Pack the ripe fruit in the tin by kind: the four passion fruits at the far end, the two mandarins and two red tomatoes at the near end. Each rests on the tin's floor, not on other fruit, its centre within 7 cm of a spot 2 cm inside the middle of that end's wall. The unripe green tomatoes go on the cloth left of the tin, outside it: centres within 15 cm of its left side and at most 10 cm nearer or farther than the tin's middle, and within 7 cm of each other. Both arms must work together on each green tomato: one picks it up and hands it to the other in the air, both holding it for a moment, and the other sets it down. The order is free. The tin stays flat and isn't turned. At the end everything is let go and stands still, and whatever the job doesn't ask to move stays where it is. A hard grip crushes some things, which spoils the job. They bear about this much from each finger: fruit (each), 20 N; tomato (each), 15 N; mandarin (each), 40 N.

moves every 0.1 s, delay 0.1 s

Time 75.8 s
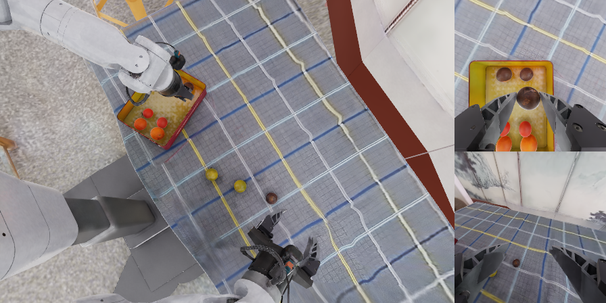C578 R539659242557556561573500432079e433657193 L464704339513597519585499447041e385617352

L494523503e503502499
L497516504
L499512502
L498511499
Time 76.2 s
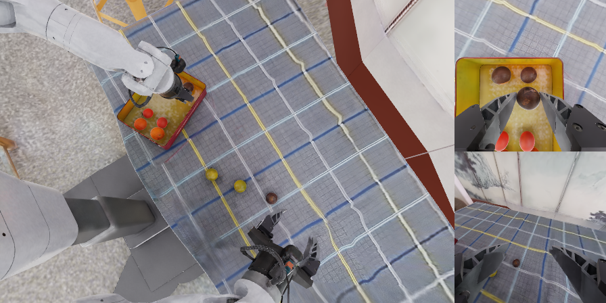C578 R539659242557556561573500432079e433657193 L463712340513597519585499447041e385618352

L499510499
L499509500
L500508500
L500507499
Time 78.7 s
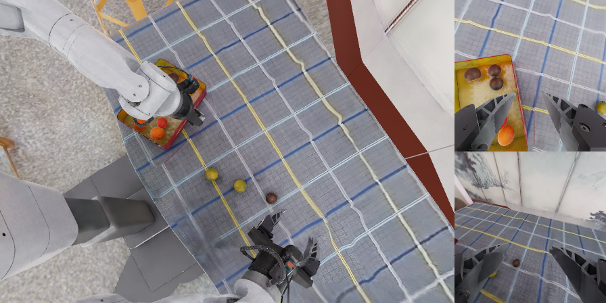C578 R539659242557556561573500432079e433657193 L477698319526595517571493430049e395618349

L519499476502508495500
L521499468501510495500
L513500481500507497500
L514500480500507497500
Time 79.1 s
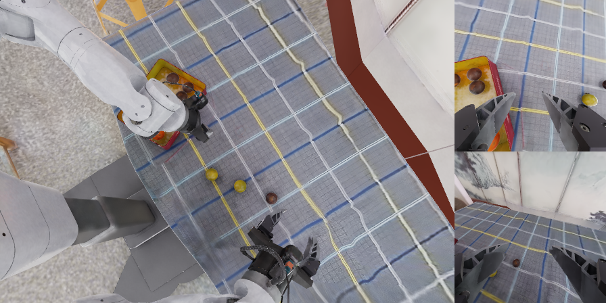C578 R539659242557556561573500432079e433657193 L483698310533593515563490423049e400619346

L519499476502509496500e517500491
L521499468501511495500
L514499482501507497500
L513500482501506497500
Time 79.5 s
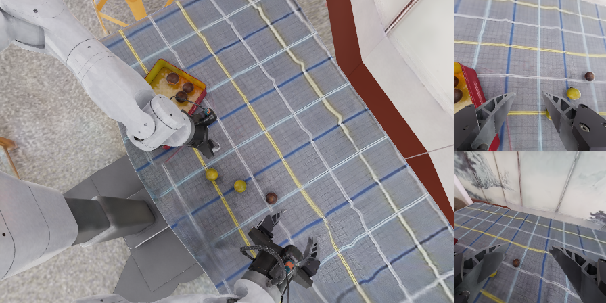C578 R539659242557556561573500432079e433657193 L490698300540591512553488416049e406620343

L519499475502509495500
L521500468501511495500
L513500481501507497500
L514499483501506497500
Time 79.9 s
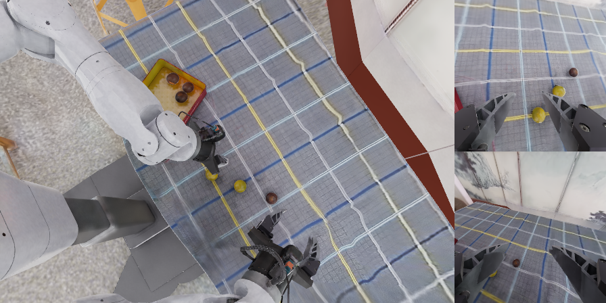C578 R539659242557556561573500432079e433657193 L497698291547588508542486410049e411621338

L519499476501508496500
L521499469501510495500e513508482
L513500481501506497500e507508488
L512501480500505498500
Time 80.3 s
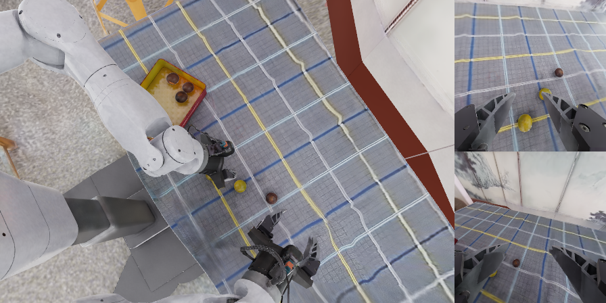C578 R539659242557556561573500432079e433657193 L504697280553585504530485406049e417623332

L519500475501508496500
L521500469501509496500
L514501483501505498500
L516503484501505498500
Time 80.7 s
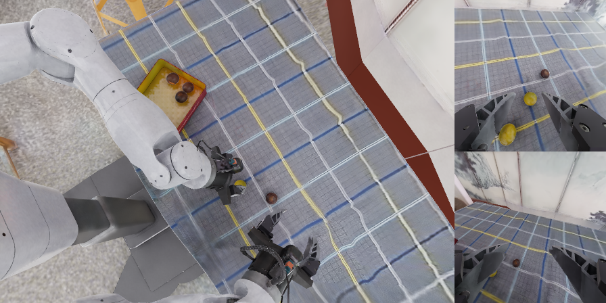C578 R539659242557556561573500432079e433657193 L511698271557582499520485403049e421624327

L520507481501506497500
L520506479501506497500e510507479
L515506486502504498500e507507482
L512508489500502499500
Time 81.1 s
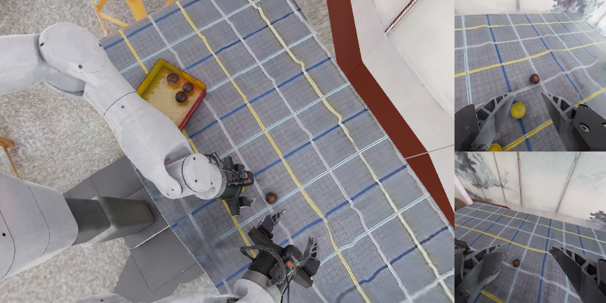C578 R539659242557556561573500432079e433657193 L519700263560580496511486402049e425625320

L511509493
L508510497500501500500
L506508497
L504506498
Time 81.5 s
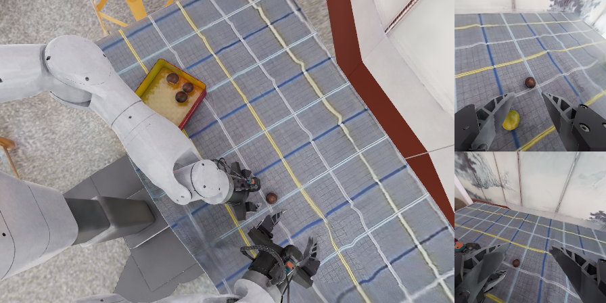C578 R539659242557556561573500432079e433657193 L523703261561579494510485402049e427626315

L504505498501501500500
L504505498
L503505497
L503504497500501500500
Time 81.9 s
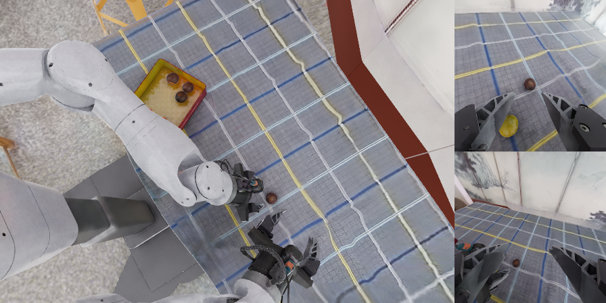C578 R539659242557556561573500432079e433657193 L525705261561579494509486401049e428627313

L503503498
L501502500
hold
hold
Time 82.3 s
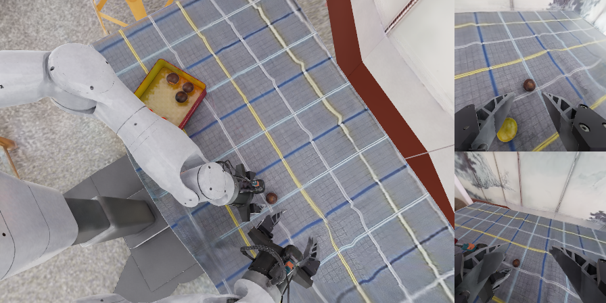C578 R539659242557556561573500432079e433657193 L525706260561579494509486401049e429627311

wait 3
L504505498
L508511497
L512517499
L515520500
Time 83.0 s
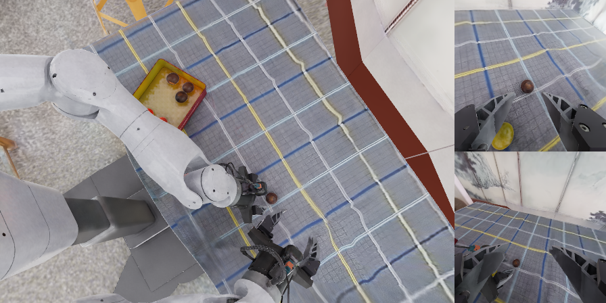C578 R539659242557556561573500432079e433657193 L528709259561579493508485401049e429627308

L514519502501500500495
L512518503501500500495
L508514503501499500494
L505509502500499500494
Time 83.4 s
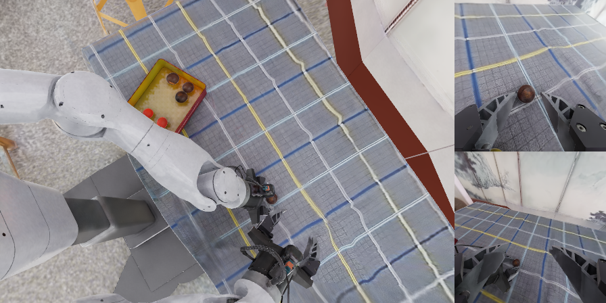C578 R539659242557556561573500432079e433657193 L533716258561579493507486401044e432628298

L503505502500499500494
L502502503500499500494
L501501501500500500494
L501500501500500500494
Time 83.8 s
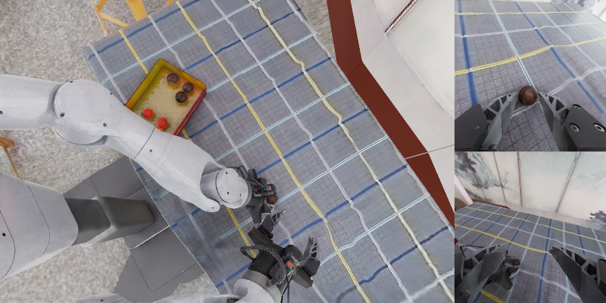C578 R539659242557556561573500432079e433657193 L534718259561579493508486401036e432628295

L501496500500500500494
L501491500500500500495
L501481501500499500495
L502473502500499500507
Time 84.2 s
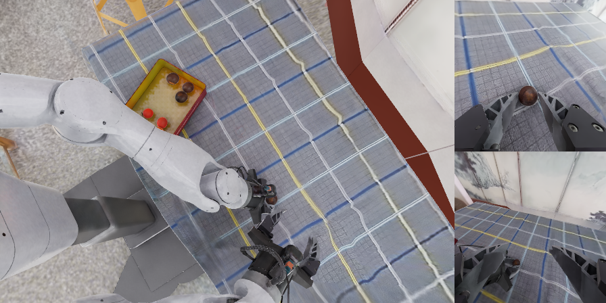C578 R539659242557556561573500432079e433657193 L534716259561579494508486401035e432627297

L503464499
L503459499e498496521
L503473499e497500512
L503489498
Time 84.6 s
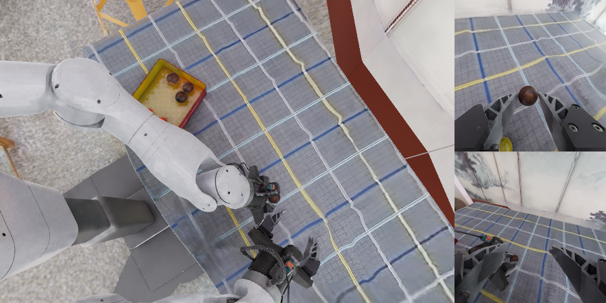C578 R539659242557556561573500432079e433657193 L534703259561579494508487401035e432625304

hold
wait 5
L492494509500498501500
L484488518500497502500
L479488522499496502500
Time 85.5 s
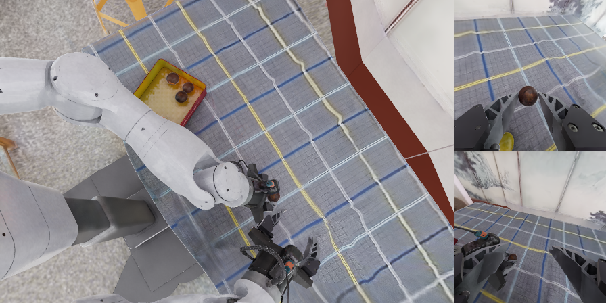C578 R539659242557556561573500432079e433657193 L531700263559581496511487402035e430626309

L478490522498495502500
L478493521498495502500
L477497522499494502500
L476499523499493502500e479510519
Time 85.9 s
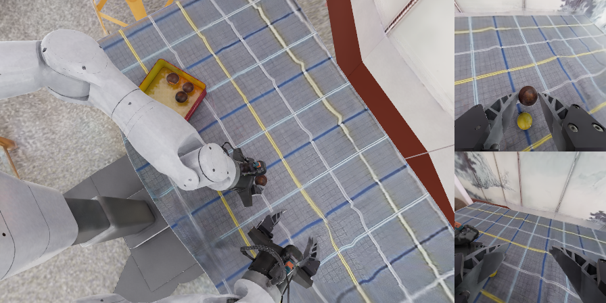C578 R539659242557556561573500432079e433657193 L522697273557582500520486403035e423627320

L475500523499493503500e478511518
L484499513498496502500
L485499513498496502500
L479499520499494503500
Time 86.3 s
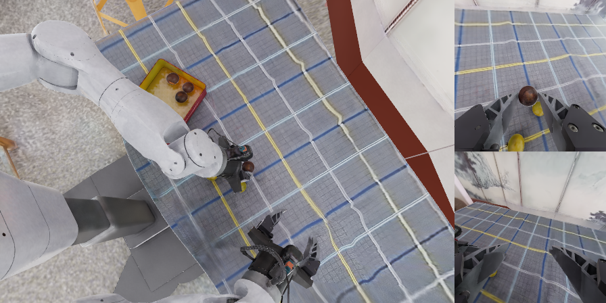C578 R539659242557556561573500432079e433657193 L514697280554584503527486405035e417629326

L475500526499492504500
L485499514499495502500
L485499514499495502500
L479500520499493503500
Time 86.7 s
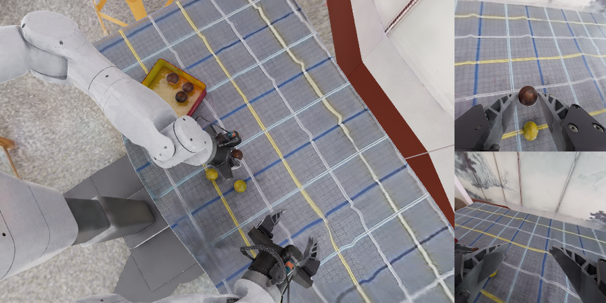C578 R539659242557556561573500432079e433657193 L506697289549587506537486408035e411630331

L475501527499491504500e478505512
L485500514499495502500e486505506
L485500513498495502500
L479499520498493504500
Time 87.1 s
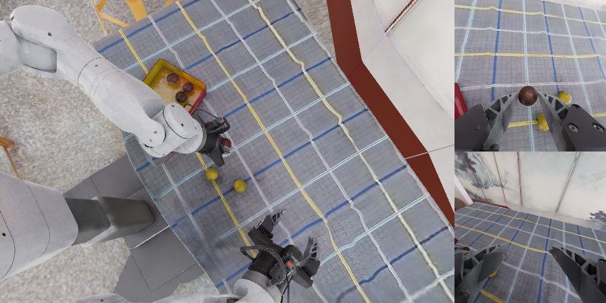C578 R539659242557556561573500432079e433657193 L498698297544589510546487412035e405631335

L475500528499491504500
L486499515500495502500
L485500515499495503500
L479499520498492503500
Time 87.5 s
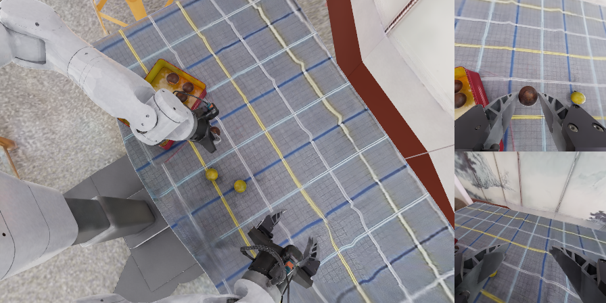C578 R539659242557556561573500432079e433657193 L490698305538591513555489417035e399630339

L475500528499490504500
L485500514500495503500
L486499515500495502500
L479499521499493503500
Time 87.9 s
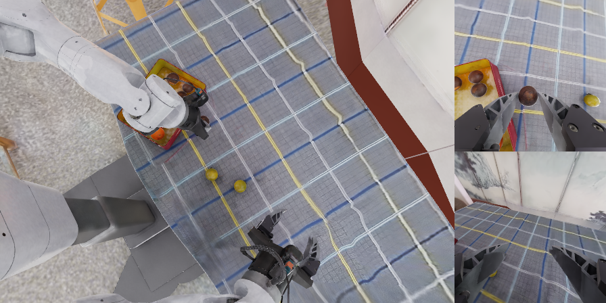C578 R539659242557556561573500432079e433657193 L482697314532593515564491424035e392628343

L474500528499491504500
L485500515499495502500e490489510
L485500515499495502500e491487510
L480499522500494503500
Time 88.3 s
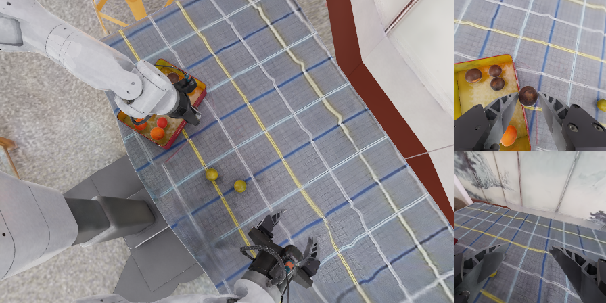C578 R539659242557556561573500432079e433657193 L474698322526595517571492430035e387626347

L475499528500492503500
L486499516500495502500
L485501516500496502500
L479502521499495503500
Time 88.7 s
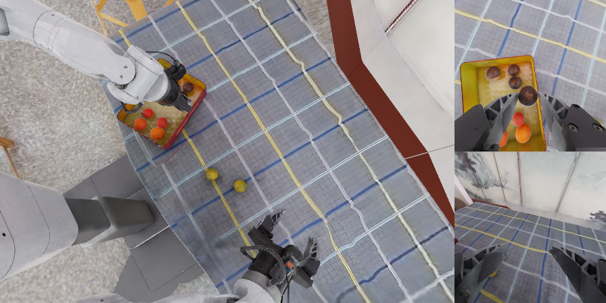C578 R539659242557556561573500432079e433657193 L466698331521596518577495437035e380621351

L474502527499493503500e481485509
L486501515499496501500e490488507
L487507515500496502500
L482514519500495502500
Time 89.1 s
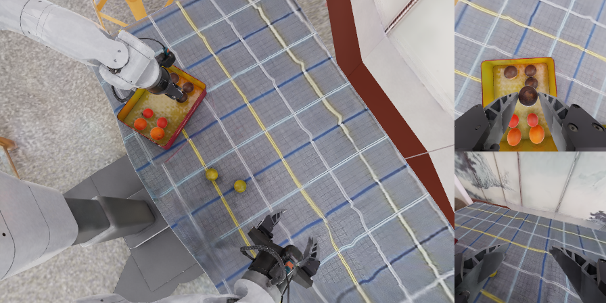C578 R539659242557556561573500432079e433657193 L458699339516597518581497442035e375618353

L476518524500494503500
L484512514500497502500
L493516506
L496521503500500501500
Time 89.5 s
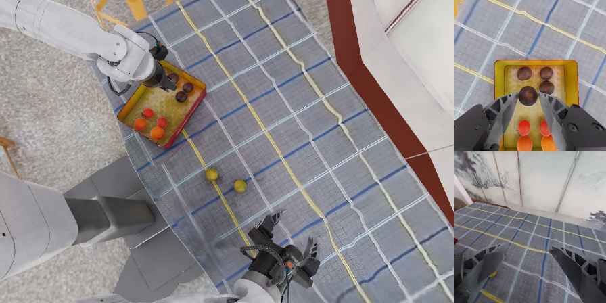C578 R539659242557556561573500432079e433657193 L453705346514597519584499446035e371617353

L494522502
L496518501
L497514501
L498511500
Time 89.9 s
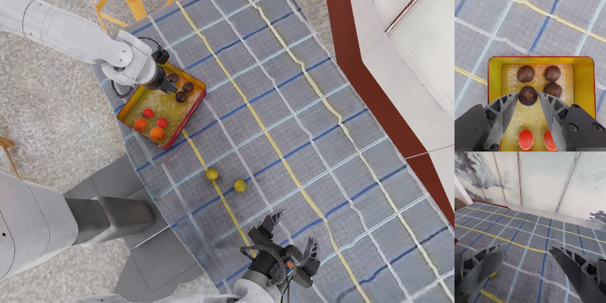C578 R539659242557556561573500432079e433657193 L451712347512597519585500447035e372619352

L499509499
L499509499
L499508499
L499508499
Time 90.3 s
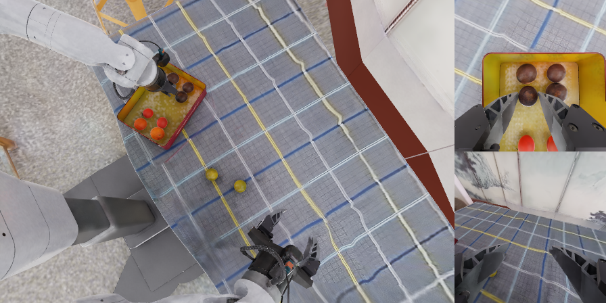C578 R539659242557556561573500432079e433657193 L451714347512597519585500447035e372620352

L499508499
L499507500
L500504500500499500514
L500502499500499500508
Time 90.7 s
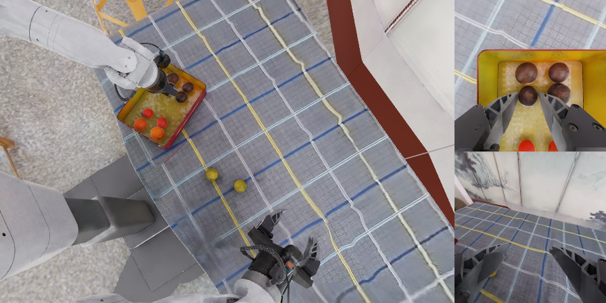C578 R539659242557556561573500432079e433657193 L451717347512597519585500447040e373621351

L500502499
hold
hold
hold
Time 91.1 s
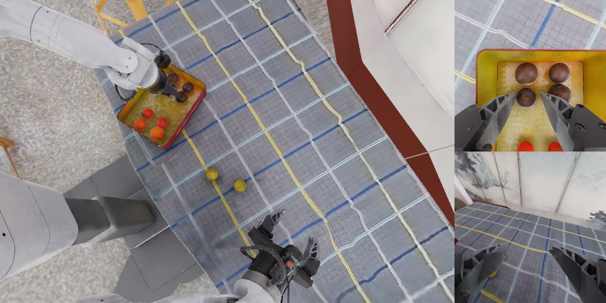C578 R539659242557556561573500432079e433657192 L451717347512597519585500447044e373621351

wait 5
R492505505497496500500 L500492500
R484510511495493501500 L500484500
R477515515492489501495 L502473501
R473517517490486501495 L503467501499501499500
R483511510493491500500e499499497 L504478501
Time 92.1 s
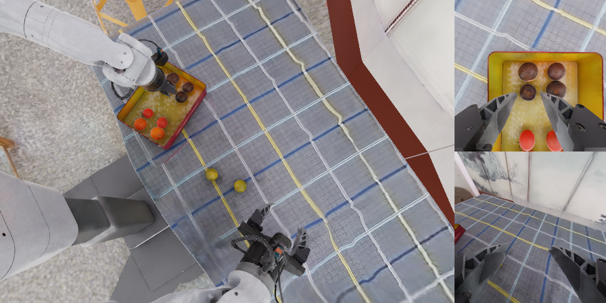C578 R532664247549561562581496441076e433657189 L450711346511598519585500447044e371619352

R485510509493491500500e502499498 L505482500497504495500
R480511515492487501500 L503479497493508493500
R478513516489485501495 L504477499492509492500
R479514514488485501495 L506479498492509491500
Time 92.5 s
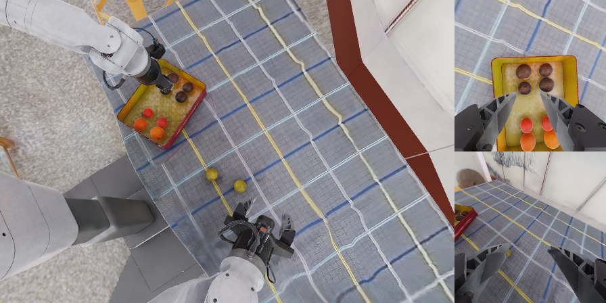C578 R524669252537569562589491456073e435655185 L451703345519598510580490441044e366613354

R480513513489485501495 L505481496492508491500
R480513513489485501500 L504482497492508492500
R481513513489485501500 L504483496492509492500
R481512513489484500500 L505484497492509492500
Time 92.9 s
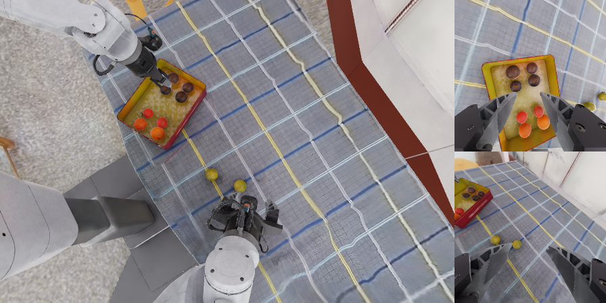C578 R514675258521581555597487482068e444651178 L454695342533594491568470433044e358607355

R482512512489485500495e530484488 L505485497493508493500
R482512513489485501495e533482490 L504486497493508493500
R482512511488485500495 L505486496492509492504
R481511513489485500500 L505486497492508492500
